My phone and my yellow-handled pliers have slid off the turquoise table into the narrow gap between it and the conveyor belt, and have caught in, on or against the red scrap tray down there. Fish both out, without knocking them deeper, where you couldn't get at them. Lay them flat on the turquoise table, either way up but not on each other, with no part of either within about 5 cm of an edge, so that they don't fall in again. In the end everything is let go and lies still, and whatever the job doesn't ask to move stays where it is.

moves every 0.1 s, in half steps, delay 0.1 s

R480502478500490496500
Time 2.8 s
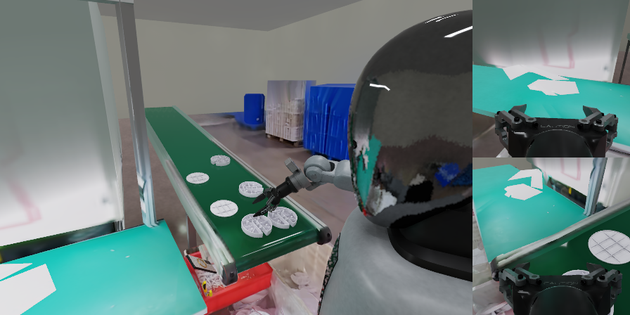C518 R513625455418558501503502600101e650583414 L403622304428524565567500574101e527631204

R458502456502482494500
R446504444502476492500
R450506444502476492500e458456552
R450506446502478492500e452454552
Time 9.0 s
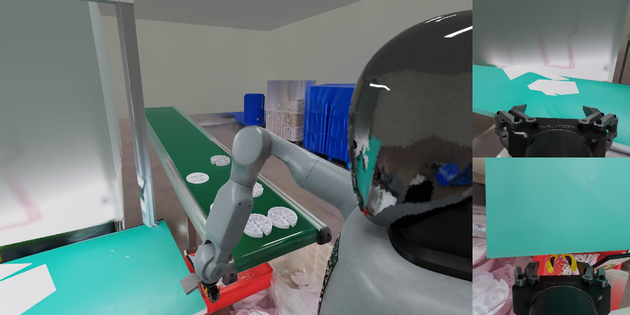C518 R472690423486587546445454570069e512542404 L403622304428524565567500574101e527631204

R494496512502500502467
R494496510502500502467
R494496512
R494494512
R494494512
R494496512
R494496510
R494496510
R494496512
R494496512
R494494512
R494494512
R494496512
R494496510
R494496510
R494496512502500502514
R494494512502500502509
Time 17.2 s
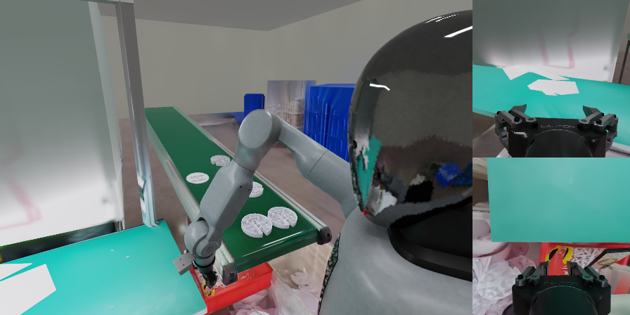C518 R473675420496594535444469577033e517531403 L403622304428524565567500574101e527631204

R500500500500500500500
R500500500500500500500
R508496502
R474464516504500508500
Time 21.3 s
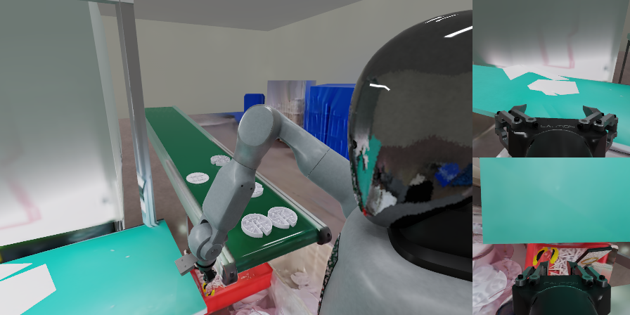C518 R471675423487589544445456572033e516529399 L403622304428524565567500574101e527631204

R500516504e500518518
R498522508
R492524512
R492526516
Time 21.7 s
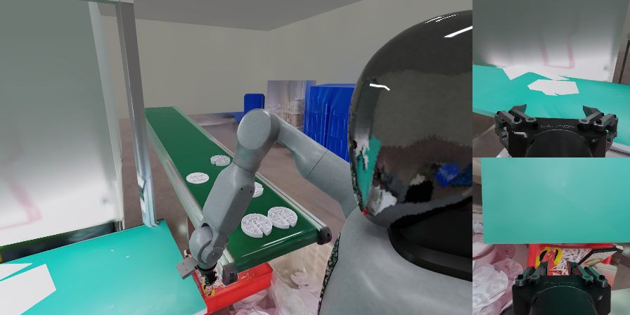C518 R471679424487589544445457571033e515532401 L403622304428524565567500574101e527631204

R496526518
R496526518
R496526518
R496524516
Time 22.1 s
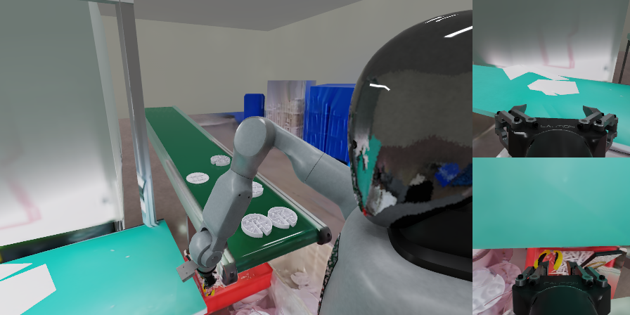C518 R470685427487589544445457571033e513537402 L403622304428524565567500574101e527631204

R498520514
R496516512e500520516
R498508508e502514514
R496508506
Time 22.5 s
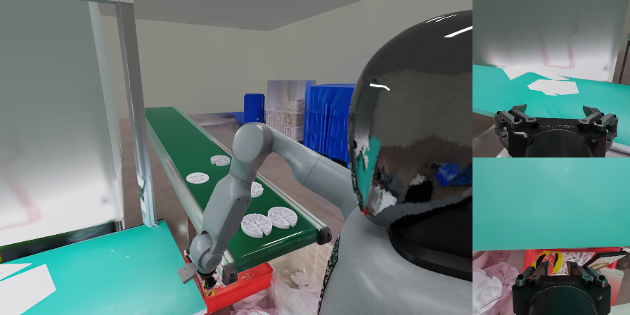C518 R470688429488589544445457571033e513540403 L403622304428524565567500574101e527631204

R494510504
R496512508
R496512508
R498508508
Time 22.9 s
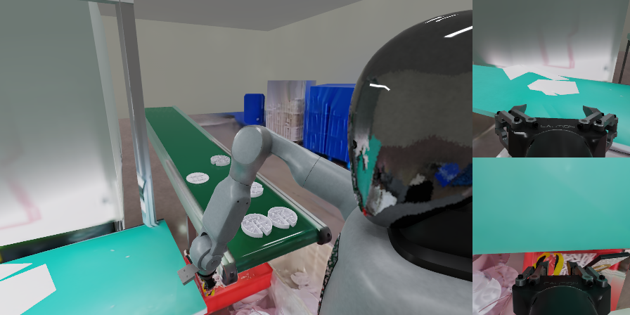C518 R469690429487589544445457571033e512542404 L403622304428524565567500574101e527631204

R498504506500500498467
R498500504500500498467
R498498504500500500477
R500500500500500500480
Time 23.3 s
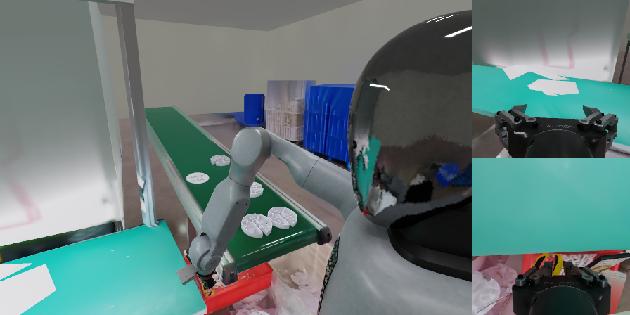C518 R469691430488589544444457571020e512542404 L403622304428524565567500574101e527631204

R500498500500500500480
R500498500500500500480
R500500500
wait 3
R498484504500504502490
R496470508502506502490
R492450510502508502490
R490442506502508502490
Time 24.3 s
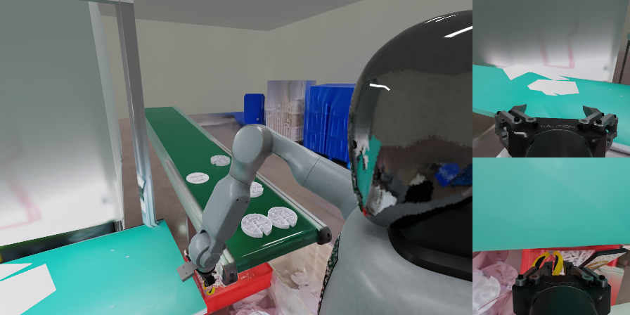C518 R469685431490588546448456573020e514538404 L403622304428524565567500574101e527631204

R490432500500506502490
R492428496500504502490
R490420494500504502490
R488418490500504502490
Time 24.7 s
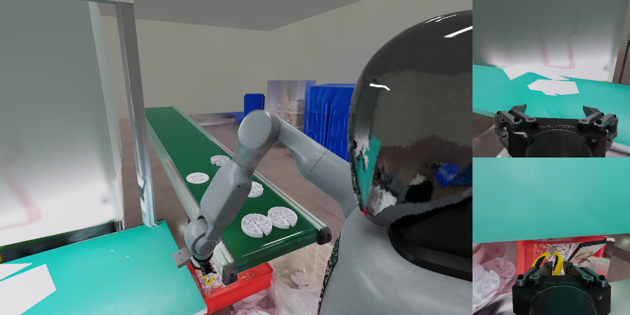C518 R469672431491588546450456575020e518529402 L403622304428524565567500574101e527631204

R484412484500502504490
R482410480498502504490e528430456
R476408474496500508490e534430458
R472406478494500512490
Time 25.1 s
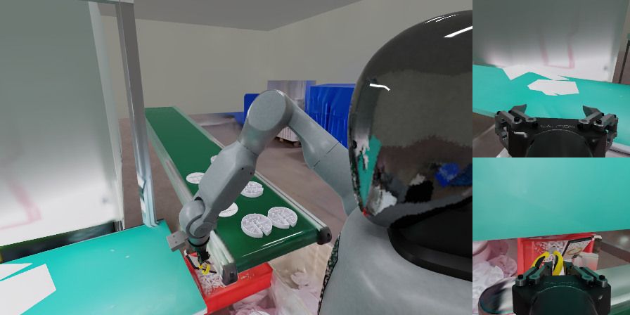C518 R465653426489589544453456577020e526516399 L403622304428524565567500574101e527631204

R468420472486500520490
R458432466478498528490
R458450464476498532490
R460460466476500532490e554478524
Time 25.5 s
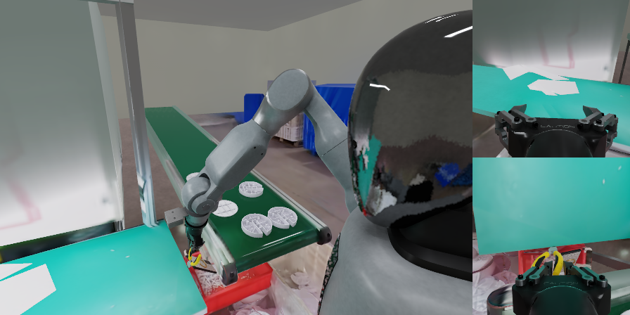C518 R457642420471591530461460583020e537509401 L403622304428524565567500574101e527631204

R458476468476500530490e538492526
R454486474476502530490
R450504476476506530490
R446516472476506530490
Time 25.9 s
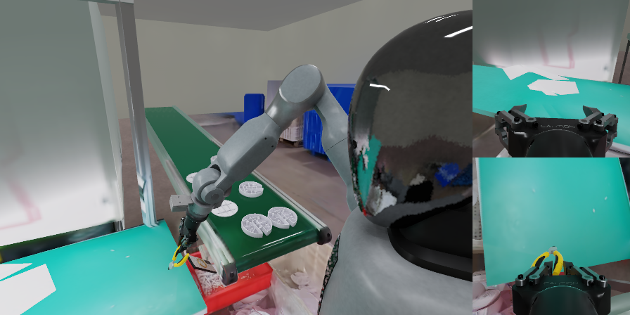C518 R447640414451586516471467590020e542511409 L403622304428524565567500574101e527631204

R444524472476506530490
R442528474474508528490
R440530474474508528490
R438526478476508530490
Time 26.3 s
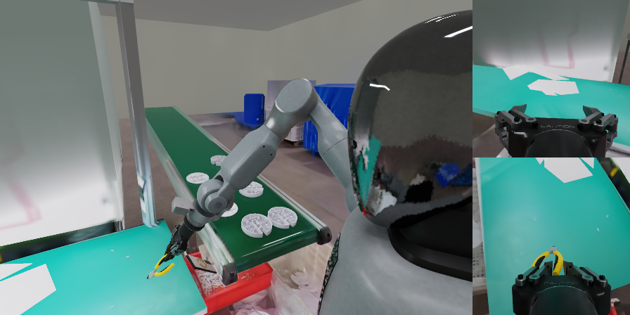C518 R436645409436577506480477595020e541520418 L403622304428524565567500574101e527631204

R440526478476508530490e488576550
R438526476476506530490e484582546
R438526476476508530490
R438526478476508530490
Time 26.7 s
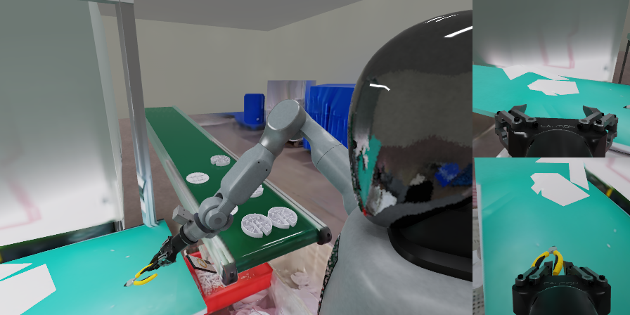C518 R424650404421562497489490599020e537535426 L403622304428524565567500574101e527631204

R438532478476508528490
R438536480476508528490
R460524486486504518490
R468532486490502512490
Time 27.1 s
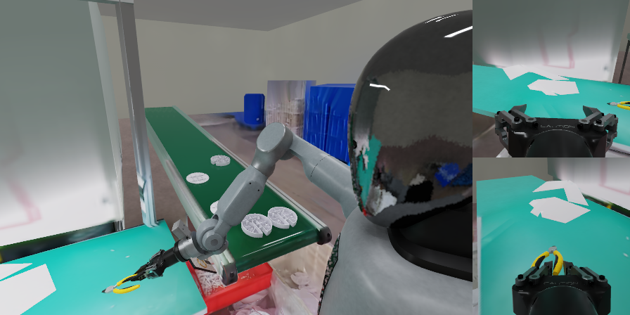C518 R413657399411545493494504600020e531552428 L403622304428524565567500574101e527631204

R460532486490504514490
R472534488492502508490
R480532492e492548502
R478524496498502504490e494546502
